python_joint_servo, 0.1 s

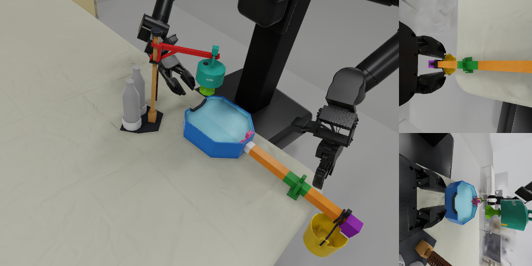R joints -23 -43 58 -86 -20 -11 50, 309 -11 96, -11 90 -43, 99 12 -1, 41. L joints -5 98 -46 -107 0 28 -45, 252 609 120, -3 27 -96, -99 -14 -1, 43. Camera 989 687 865, -52 -46 -72, -75 65 13
right.servo_j([-0.398, -0.743, 1.019, -1.494, -0.357, -0.194, 0.867])
right.gripper.move(0.041)
left.servo_j([-0.088, 1.709, -0.802, -1.862, 0.007, 0.494, -0.790])
left.gripper.move(0.043)

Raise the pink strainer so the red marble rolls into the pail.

right.servo_j([-0.383, -0.815, 1.002, -1.592, -0.385, -0.174, 0.867])
right.gripper.move(0.040)
left.servo_j([-0.104, 1.723, -0.800, -1.905, 0.052, 0.488, -0.784])
left.gripper.move(0.042)
